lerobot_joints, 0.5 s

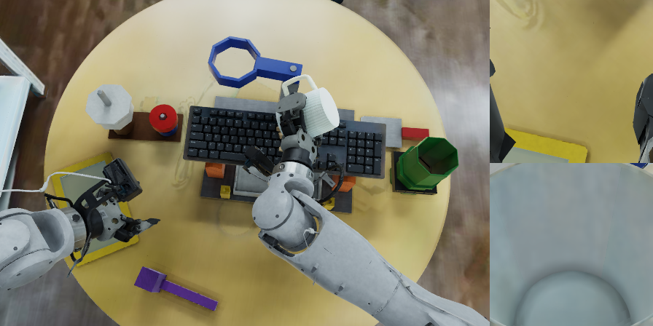R joints -40 -75 19 -84 -143 -40 60, 583 -46 202, 96 -7 -26, 24 63 73, 102. L joints 74 -5 -44 -122 29 -4 -16, 352 248 150, 50 -50 -71, -71 -71 0, 70. Camera 221 22 918, 31 5 -95, 16 -99 0
{"right_j1.pos": -40.4, "right_j2.pos": -74.9, "right_j3.pos": 18.9, "right_j4.pos": -83.8, "right_j5.pos": -143.5, "right_j6.pos": -40.0, "right_j7.pos": 59.8, "right_grip.pos": 85, "left_j1.pos": 73.6, "left_j2.pos": -5.1, "left_j3.pos": -44.1, "left_j4.pos": -122.1, "left_j5.pos": 28.5, "left_j6.pos": -4.3, "left_j7.pos": -15.7, "left_grip.pos": 58}

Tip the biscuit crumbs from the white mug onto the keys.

{"right_j1.pos": -44.1, "right_j2.pos": -69.4, "right_j3.pos": 28.8, "right_j4.pos": -90.4, "right_j5.pos": -133.3, "right_j6.pos": -31.8, "right_j7.pos": 52.2, "right_grip.pos": 52, "left_j1.pos": 73.6, "left_j2.pos": -5.1, "left_j3.pos": -44.1, "left_j4.pos": -122.1, "left_j5.pos": 28.5, "left_j6.pos": -4.3, "left_j7.pos": -15.7, "left_grip.pos": 59}
